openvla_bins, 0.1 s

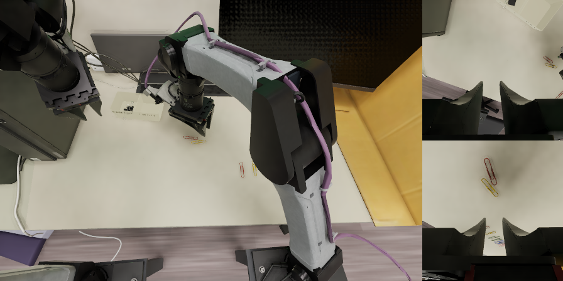R -23 -34 555, -7 51 86, 40 -77 49, 27. L -254 -61 399, -22 14 96, 89 -36 26, 27. Camera 544, 5 -49 -87

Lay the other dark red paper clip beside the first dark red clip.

117 126 132 130 124 118 83 128 128 128 128 128 128 77
